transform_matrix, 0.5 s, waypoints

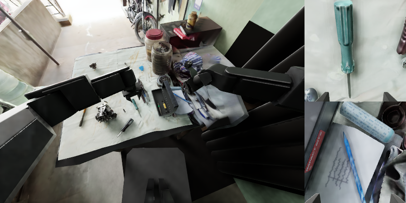R 558 -173 152, 35 24 -91, 57 -82 0, 56. L 522 128 80, -19 -11 -98, 42 -91 2, 43. Base. Camera 220 25 580, 50 0 -87, -1 -100 -1
right matrix: 0.744 0.571 0.347 0.558 0.517 -0.821 0.241 -0.173 0.423 0.000 -0.906 0.152; gripper: 0.056
left matrix: 0.888 0.421 -0.186 0.522 0.408 -0.907 -0.108 0.128 -0.214 0.020 -0.977 0.080; gripper: 0.043
base: 0.000 0.000 0.000

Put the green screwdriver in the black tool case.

right matrix: 0.744 0.572 0.346 0.558 0.518 -0.820 0.243 -0.173 0.423 -0.001 -0.906 0.152; gripper: 0.058
left matrix: 0.882 0.431 -0.191 0.522 0.419 -0.902 -0.102 0.137 -0.216 0.010 -0.976 0.081; gripper: 0.044
